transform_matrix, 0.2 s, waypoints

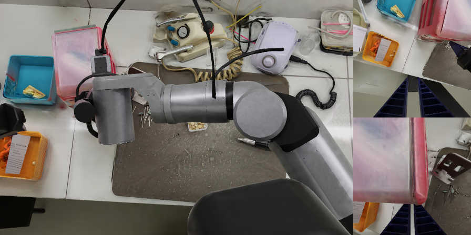R 444 183 163, 44 20 -88, -5 -97 -24, 8. L 372 346 295, 16 -15 -98, 12 -98 17, 20. Camera 135 57 1072, 24 -5 -97, -21 -98 0
right matrix: 0.899 -0.046 0.435 0.444 -0.145 -0.970 0.196 0.183 0.413 -0.239 -0.879 0.163; gripper: 0.008
left matrix: 0.980 0.118 0.158 0.372 0.142 -0.979 -0.149 0.346 0.137 0.169 -0.976 0.295; gripper: 0.020

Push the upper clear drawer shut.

right matrix: 0.897 -0.050 0.440 0.447 -0.150 -0.969 0.197 0.183 0.416 -0.243 -0.876 0.163; gripper: 0.009
